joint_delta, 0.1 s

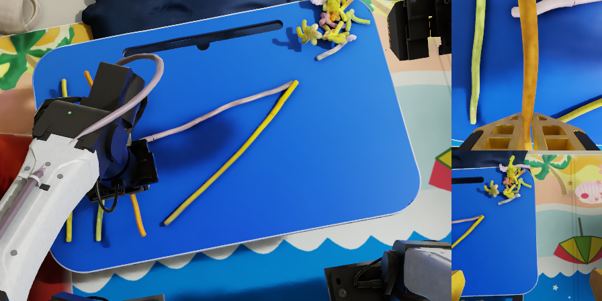R joints -12 76 97 -84 -5 -11, 269 -271 303, 46 -1 -89, 1 -100 1, 94. L joints -23 81 52 -61 0 -27, 206 144 70, 1 0 -100, 8 -100 0, 4. Camera 5 2 847, 28 -1 -96, -15 -99 -4

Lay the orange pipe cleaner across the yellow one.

L427554536508503372496
